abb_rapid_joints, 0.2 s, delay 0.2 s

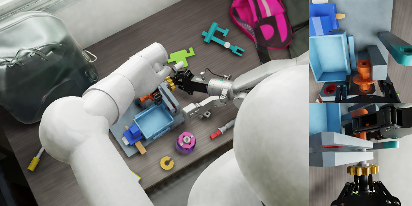R joints 48 46 -112 -92 0 16 -29, 420 -100 70, 73 49 -48, 54 3 84, 19. L joints -79 0 122 -61 124 -48 33, 416 -9 74, -1 -1 -100, 100 5 -1, 56. Camera 52 198 1220, 27 -16 -95, -51 -86 0
T_ROB_R: MoveAbsJ [48.5,46.2,-112.3,-91.6,-0.2,16.3,-28.7], vmax, fine, tool0;
T_ROB_R: g_MoveTo 18.9;
T_ROB_L: MoveAbsJ [-78.7,-0.1,122.0,-60.7,124.1,-48.2,33.2], vmax, fine, tool0;
T_ROB_L: g_MoveTo 55.8;

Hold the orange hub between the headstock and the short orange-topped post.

T_ROB_R: MoveAbsJ [48.0,45.1,-112.3,-91.1,-0.7,16.6,-29.8], vmax, fine, tool0;
T_ROB_R: g_MoveTo 0.0;
